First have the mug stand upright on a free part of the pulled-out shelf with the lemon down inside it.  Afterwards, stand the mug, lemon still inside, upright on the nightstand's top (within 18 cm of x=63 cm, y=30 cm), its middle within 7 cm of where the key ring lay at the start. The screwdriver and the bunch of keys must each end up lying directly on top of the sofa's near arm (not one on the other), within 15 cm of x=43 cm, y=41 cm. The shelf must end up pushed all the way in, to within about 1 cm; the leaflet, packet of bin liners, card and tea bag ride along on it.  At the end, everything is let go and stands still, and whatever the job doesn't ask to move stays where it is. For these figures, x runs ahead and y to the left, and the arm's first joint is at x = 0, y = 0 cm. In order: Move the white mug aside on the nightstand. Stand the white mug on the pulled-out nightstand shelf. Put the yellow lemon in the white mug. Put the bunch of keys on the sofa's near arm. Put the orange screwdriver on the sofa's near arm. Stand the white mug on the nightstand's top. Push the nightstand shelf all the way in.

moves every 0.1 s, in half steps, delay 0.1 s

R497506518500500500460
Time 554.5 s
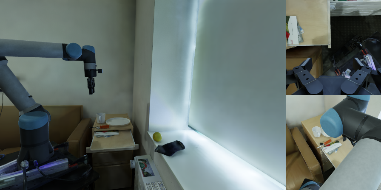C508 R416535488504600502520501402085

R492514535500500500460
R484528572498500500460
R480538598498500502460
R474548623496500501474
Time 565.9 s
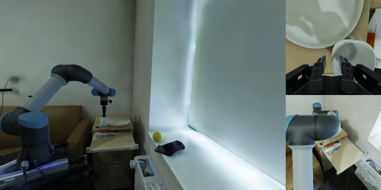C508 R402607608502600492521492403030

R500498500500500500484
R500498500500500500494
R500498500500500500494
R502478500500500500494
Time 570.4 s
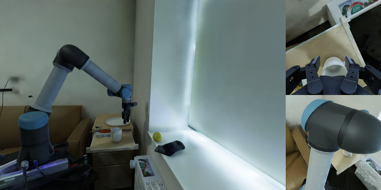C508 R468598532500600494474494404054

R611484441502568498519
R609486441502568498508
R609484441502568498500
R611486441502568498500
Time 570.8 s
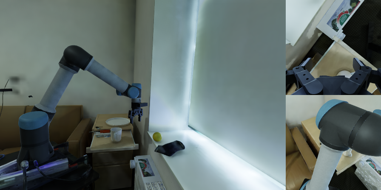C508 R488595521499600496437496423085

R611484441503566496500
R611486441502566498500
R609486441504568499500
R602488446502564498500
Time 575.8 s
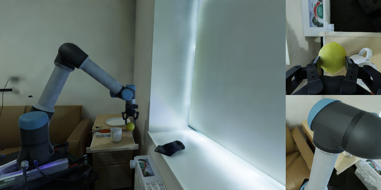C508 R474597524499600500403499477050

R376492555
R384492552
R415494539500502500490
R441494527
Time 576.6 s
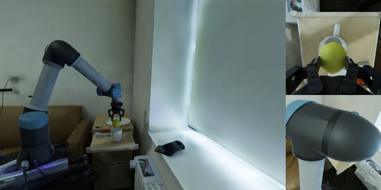C508 R447596536499600500402499479050

R500496502
R500496502
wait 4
R500512498
R499526496
R499550496
R499564496
R501572496
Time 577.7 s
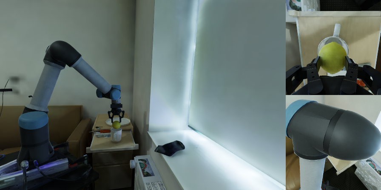C508 R447599535500600500402500479050

R499570496
R499554496
R499542496
R498524498
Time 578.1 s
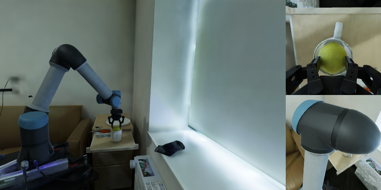C508 R447611535500600500402500479050

R498520498
R498512498
R499510496
R499506496500500500514
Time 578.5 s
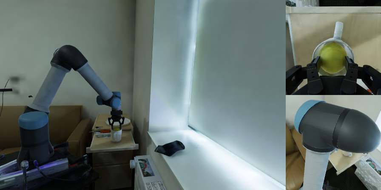C508 R447613535500600500402500479050

R499506496500500500512
R498504498500500500512
R498504498500500502508
hold
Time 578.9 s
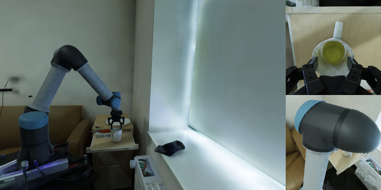C508 R447614535500600500402500479062

hold
hold
hold
R500484500
R500466500
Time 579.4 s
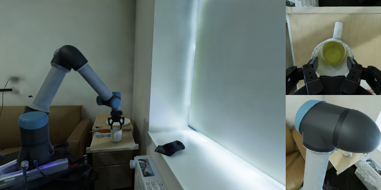C508 R447614535500600500402500479061

R478446521
R457438542
R423464573
R407494586
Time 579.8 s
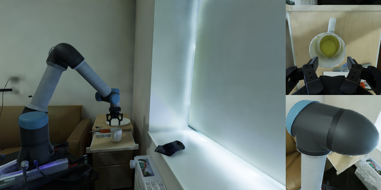C508 R442606539499600500402499479061

R393518596500500498481
R395520596500500498481
R395520596500500498482
R395520596500500500495
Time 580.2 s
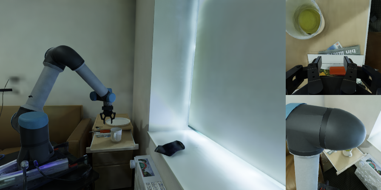C508 R423608556500600500402500479045

R393520596
R393522598
R400522591
R407520584
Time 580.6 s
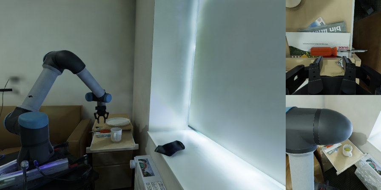C508 R404613573500600499402500479042

R431514560
R452508543
R478504521
R490500511
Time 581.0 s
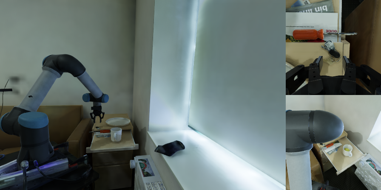C508 R392615583500600499402500479042

hold
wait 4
R498518502
R496536501
R496554499
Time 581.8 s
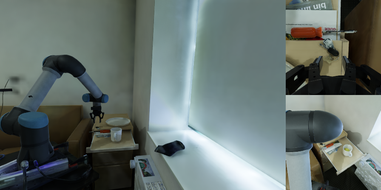C508 R391617584500600500402500479042

R496558499
R498546498
R498528498
R499512496
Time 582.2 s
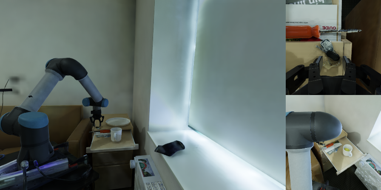C508 R391625584500600500402500479042

R498508498
R498506498
R498506498
R512504500
R526504502
R536502506
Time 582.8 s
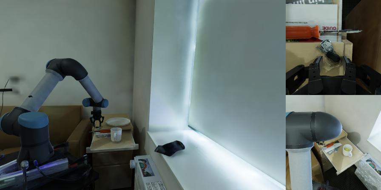C508 R392626584500600500402500479042

R535502508
R521502506
R510502502
R502484500
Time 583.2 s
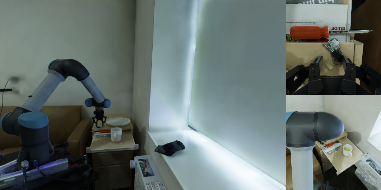C508 R397626585500600500402500479042

R500468500
R498462500502482498500
R496468501503464496500
R495476503503446496500
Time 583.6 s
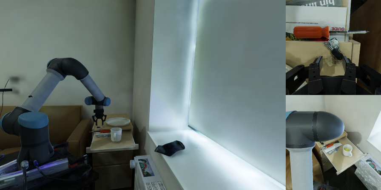C508 R397622585500600500403500477042

R493480503503440496500
R493482503503436496500
R492484501503434494500
R494484501503440496500
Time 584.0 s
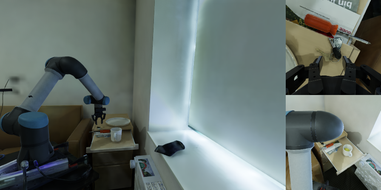C508 R395619585502600502420502439042

R494486501503444496500
R496488501502460498500
R496490501502472498500
R498492500502488498500
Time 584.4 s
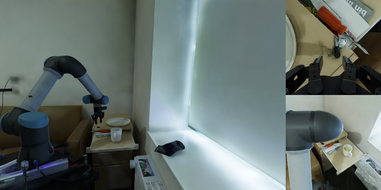C508 R394618585503600504443504418042

R500494500
hold
R500496500
hold
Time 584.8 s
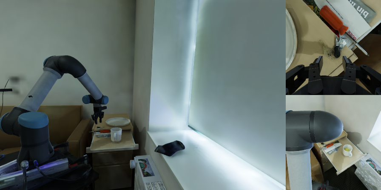C508 R394617585503600504446505416042

hold
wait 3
R496516499500496500500
R494534497500492500500
R492550497500492500500
